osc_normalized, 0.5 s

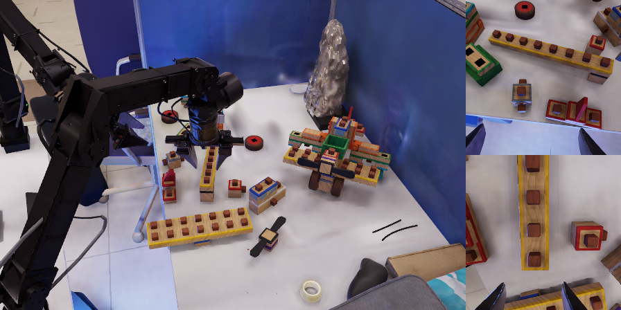R 408 -105 104, 5 10 -99, 90 -44 0, 46. L 295 35 130, 77 -12 -63, -9 -99 7, 76. Camera 161 -819 740, 31 71 -63, 92 -40 0

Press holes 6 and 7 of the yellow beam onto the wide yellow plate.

[0.012, 0.017, -0.003, 0.008, -0.002, 0.003, -0.05, 0.000, 0.000, 0.000, 0.000, 0.000, 0.000, -0.76]
